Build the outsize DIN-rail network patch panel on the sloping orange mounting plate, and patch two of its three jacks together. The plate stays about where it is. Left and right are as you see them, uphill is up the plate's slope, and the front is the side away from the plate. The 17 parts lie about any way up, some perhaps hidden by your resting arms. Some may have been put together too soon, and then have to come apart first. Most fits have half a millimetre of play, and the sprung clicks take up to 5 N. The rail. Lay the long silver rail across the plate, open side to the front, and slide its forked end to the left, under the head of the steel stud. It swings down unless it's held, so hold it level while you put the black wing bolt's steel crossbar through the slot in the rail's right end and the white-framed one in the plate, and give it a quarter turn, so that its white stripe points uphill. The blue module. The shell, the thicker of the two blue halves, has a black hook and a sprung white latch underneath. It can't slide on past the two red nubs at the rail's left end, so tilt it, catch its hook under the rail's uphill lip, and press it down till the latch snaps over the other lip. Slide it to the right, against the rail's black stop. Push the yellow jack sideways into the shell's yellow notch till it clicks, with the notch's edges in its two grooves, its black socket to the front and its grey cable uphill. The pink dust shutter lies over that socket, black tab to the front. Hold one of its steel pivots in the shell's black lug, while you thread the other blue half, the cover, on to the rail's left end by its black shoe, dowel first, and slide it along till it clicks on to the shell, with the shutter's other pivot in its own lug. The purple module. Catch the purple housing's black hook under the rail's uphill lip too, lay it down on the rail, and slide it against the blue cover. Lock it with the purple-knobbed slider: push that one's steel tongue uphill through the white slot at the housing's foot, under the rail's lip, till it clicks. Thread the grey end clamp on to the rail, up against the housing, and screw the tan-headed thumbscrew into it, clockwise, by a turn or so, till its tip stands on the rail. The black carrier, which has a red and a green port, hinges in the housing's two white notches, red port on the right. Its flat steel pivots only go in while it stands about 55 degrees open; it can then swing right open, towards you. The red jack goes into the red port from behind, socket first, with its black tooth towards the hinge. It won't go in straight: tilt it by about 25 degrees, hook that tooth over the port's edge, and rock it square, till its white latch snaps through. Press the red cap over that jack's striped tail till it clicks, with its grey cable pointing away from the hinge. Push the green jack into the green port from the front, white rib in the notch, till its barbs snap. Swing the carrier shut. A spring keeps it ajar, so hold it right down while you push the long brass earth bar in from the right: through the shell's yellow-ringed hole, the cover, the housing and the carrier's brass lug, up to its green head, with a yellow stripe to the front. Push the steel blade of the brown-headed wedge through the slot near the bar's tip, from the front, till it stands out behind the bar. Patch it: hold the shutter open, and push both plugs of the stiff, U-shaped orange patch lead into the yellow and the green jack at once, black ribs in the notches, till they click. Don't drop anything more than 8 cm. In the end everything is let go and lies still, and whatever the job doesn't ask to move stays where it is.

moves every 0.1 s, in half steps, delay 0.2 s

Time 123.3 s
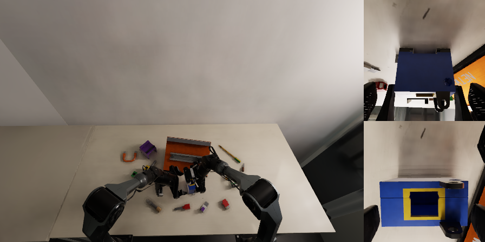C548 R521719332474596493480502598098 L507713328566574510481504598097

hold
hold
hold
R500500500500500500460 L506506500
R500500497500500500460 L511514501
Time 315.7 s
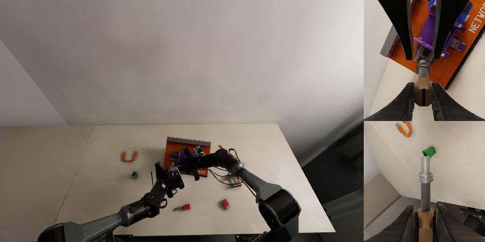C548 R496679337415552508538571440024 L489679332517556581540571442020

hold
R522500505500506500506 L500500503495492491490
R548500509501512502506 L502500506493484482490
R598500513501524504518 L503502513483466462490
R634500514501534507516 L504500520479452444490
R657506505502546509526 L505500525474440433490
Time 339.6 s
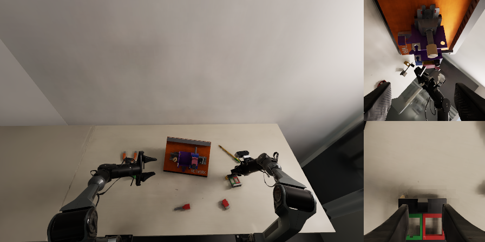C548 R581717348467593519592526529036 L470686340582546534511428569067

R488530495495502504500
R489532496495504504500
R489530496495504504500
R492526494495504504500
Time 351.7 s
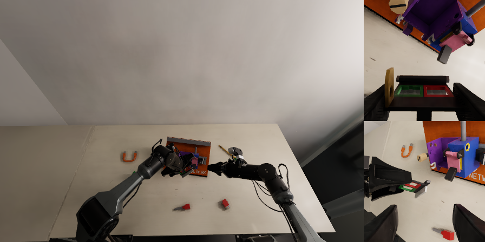C548 R537668330427557538566572520061 L505682336530593521587465535063

R529550506438562556500 L500536543533552556490
R533552508438566556500 L499536545525540544490
R538550510439566555500 L496532538513522528490
R542550509441566554500 L493524532509510516490
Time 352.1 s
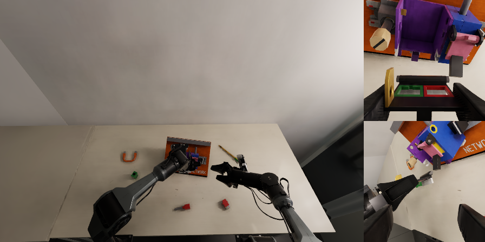C548 R541676329424549543540587471069 L506689342508594533600492498063

R535540507453554543500 L495512522505504506490
R528532505465542533500 L496504517504504505490
R517518504480524520500 L496500511504504505490
R508510503491512511500 L495500510
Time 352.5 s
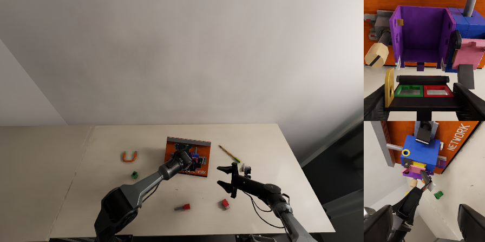C548 R547683330428545554503579438069 L506693345503593536600500492063

R503506503495506504500 L494500508
R501506502 L494500508
R501506502 L494500508
R501506502 L495500504
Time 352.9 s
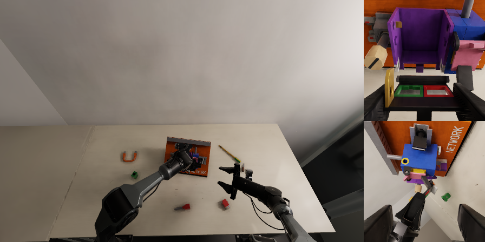C548 R548684330430544556494575434069 L506692346503593536600500491063

R500506500 L497500503
R500504500
hold
hold
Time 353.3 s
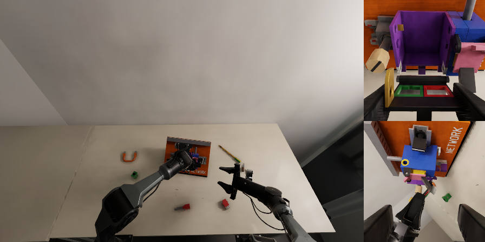C548 R549685330430544557493575434069 L506692346502593537599502490063

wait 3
L498504501
L500506503499498498490
L500508506
L501508504
L503506503
L504504502
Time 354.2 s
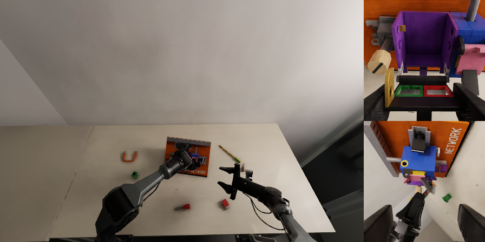C548 R549685330431544557493574433069 L505693347502593537600502491063

L503504500
L501506502
L501506502
L503506500
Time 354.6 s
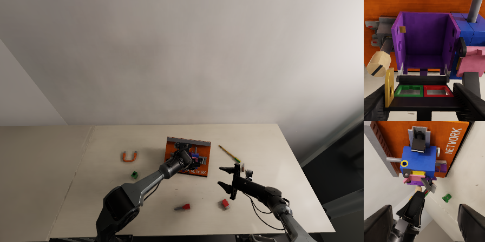C548 R549685330431544557493574433069 L505694348502593537600502491063

L502506499
L502506499
L502506499
L502506499
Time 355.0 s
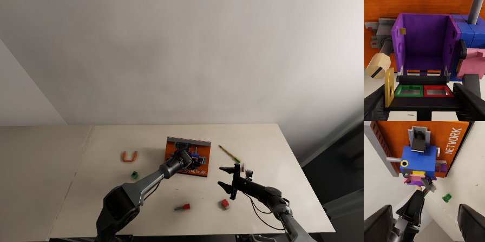C548 R549685330431544557493574433069 L506694348502593537600501491063

L502506499
L502506499
L502504499
L502504499
L502504499
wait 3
L502502499
L503502497
L503502497
L503502497
L503502497
L503502497
hold
hold
L500500497
L499496496
L499494496
L498492494502502499490
L498494494
L497496497
L496494498
L496494498
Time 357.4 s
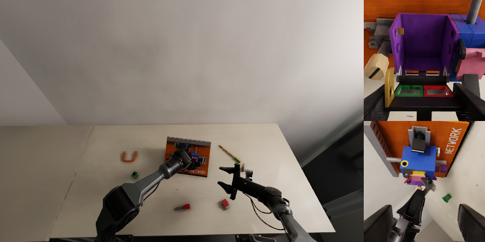C548 R549685330431544557493574433069 L506695348503593538600500490063

L496494498
L496496501
L496496501
L498498501
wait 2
L497496500
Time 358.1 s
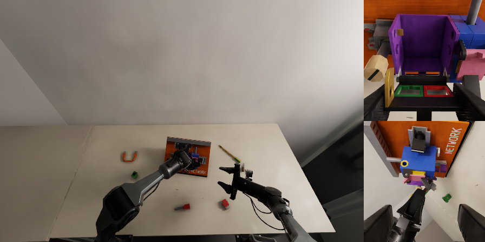C548 R549685330431544557493574433069 L506695349504592538599500490063

L496494498
L496494498
L496496498
L499496498
L499496498
L499496498
L497496500
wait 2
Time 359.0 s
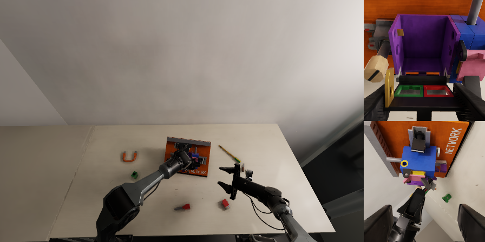C548 R549685330431544557493574433069 L506695349503592538600500490063

hold
hold
L501500502
L500502503
L501504504
L500504503
L500504503
L500504503
L500504503
L500504503
L500502503
L500502503
L500502503
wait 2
L501502502
L501502502
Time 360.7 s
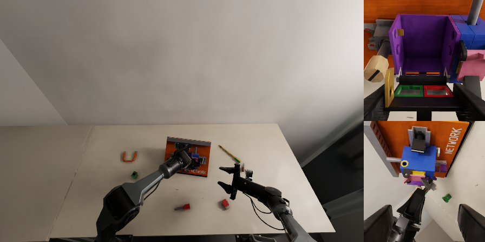C548 R549685330431544557493574433069 L506695349503593537599500490063

L502506506
L503508510
L502508509
L501504504
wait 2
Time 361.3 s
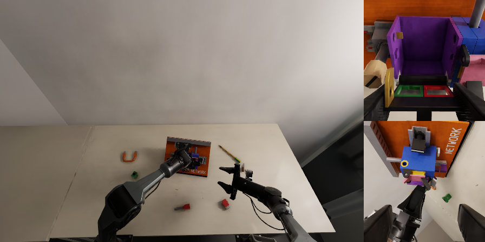C548 R549685330431544557493574433069 L506696350503593537600501490063

hold
L502500496514500498490
L502500490529500497490
L501500492526498496490
L501502492529500497490
L501502489531500497490
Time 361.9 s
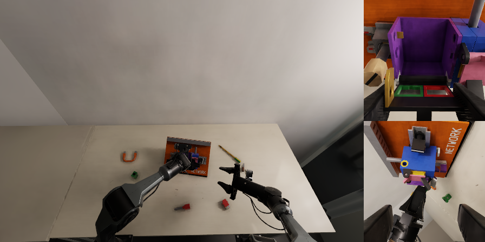C548 R549685330431544557493574433069 L506697349504590544600500490063

L501502492527500495490
L498502491529500497490
L499504490533500495490
L499502490527498495490
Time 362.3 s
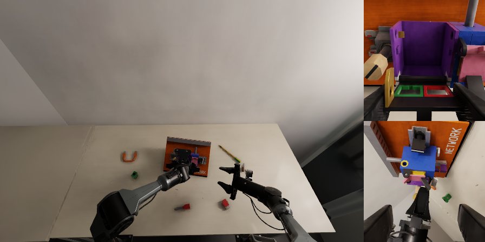C548 R549685330431544557493574433069 L506697348505582557600500490063

L497500497517498498490
L500498497507500499490
hold
hold
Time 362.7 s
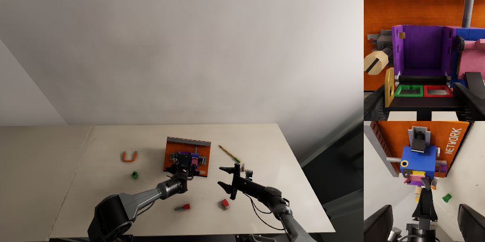C548 R549685330431544557493574433069 L506698347506574567600500491063

hold
hold
hold
hold
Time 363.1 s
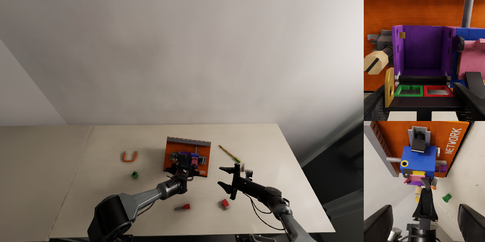C548 R549685330431544557493574433069 L506698347506574567600500491063

hold
L498502494500500500509
L498508489
L495512485
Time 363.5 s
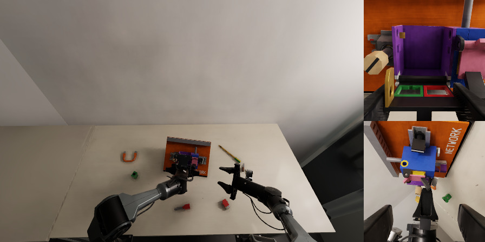C548 R549685330431544557493574433069 L506698347506573568600500491063

L494516481
L496520480
L496522480
L496524483
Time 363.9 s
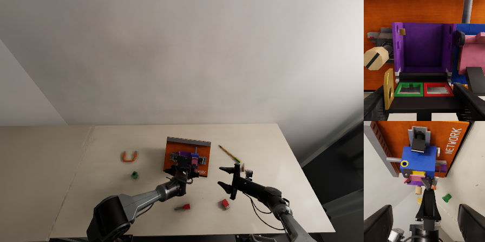C548 R549685330431544557493574433069 L505699346507573568599500490063

L496526483
L497518487
L497520490
L497522490
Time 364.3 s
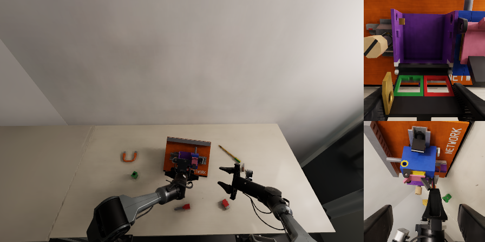C548 R549685330431544557493574433069 L505701344507572569599500490063

L495522488
L497526487
L497530487
L497528490
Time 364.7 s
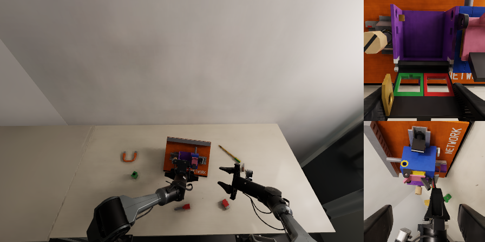C548 R549685330431544557493574433069 L505702343508572569599499490063

L497526490
L498524491495498504500
L498522491495498504500
L498522491495498504500
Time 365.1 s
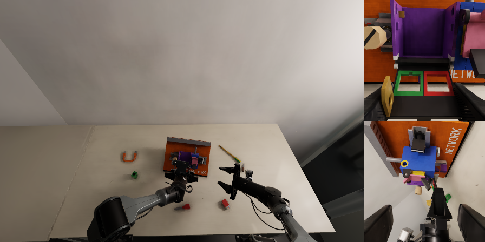C548 R549685330431544557493574433069 L505703343508571570599499490063

L498522491
L499516493
L500508497
L499506498
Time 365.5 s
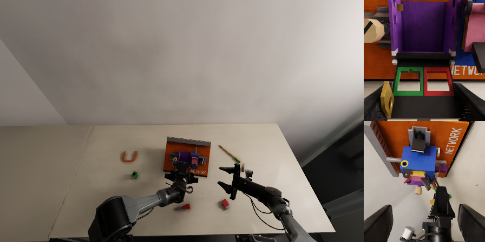C548 R549685330431544557493574433069 L505705342507572569599500490063

L499504498
hold
hold
L500500500499500498516
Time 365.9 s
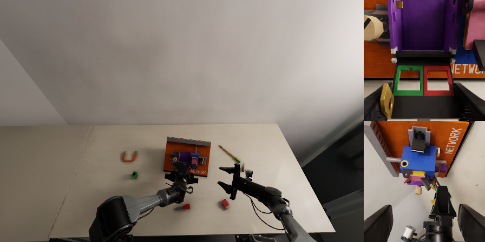C548 R549685330431544557493574433069 L505706342507573568599500490063

L500500500499500498516
L501496502502500499509
L502488506
L502488506
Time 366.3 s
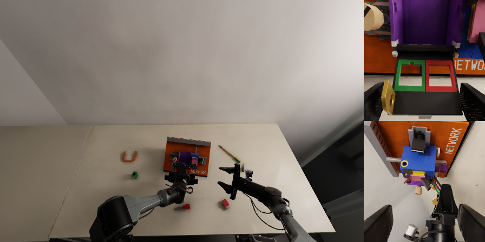C548 R549685330431544557493574433069 L504707341506574567600500491078

L502490506
L501490504
L501490504
L501492504
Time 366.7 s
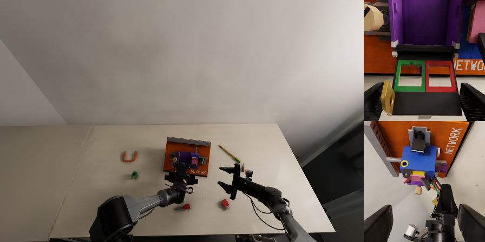C548 R549685330431544557493574433069 L505707341506574567600500491078

L501494502
L501494502
L501494502
L501496502
L501496502
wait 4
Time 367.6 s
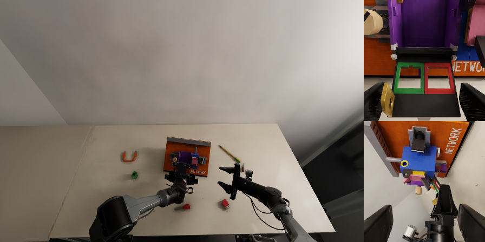C548 R549685330431544557493574433069 L505706341507573568600500490078

hold
R496514493492492497500 L498490491
R493528485484486493500 L496482483
R498560464463472482500 L493460474501504504500
R504584446447462472500 L488446465502510509500
R528600431434458459500 L488420489514532525493
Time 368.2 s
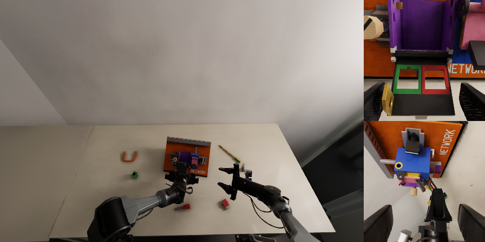C548 R549688330430549552497571429069 L505703340509572569599498490078

R550608423427458452500 L489400515526552536493
R578600428428464443500 L489402536536570545488
R596594431429468439500 L489410546540582547492
R587580444446478446500 L493430538545590546488
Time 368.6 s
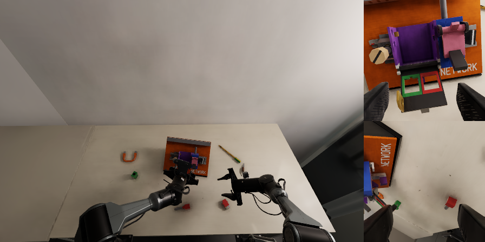C548 R553703320436575515526540412069 L505689340514567573595511471070

R567572455461484457500 L494448526548594546492
R535552470478492477500 L472464519550584552488
R514536485490496488500 L451470516554572554492
R503520495498500494500 L471454494565574542489
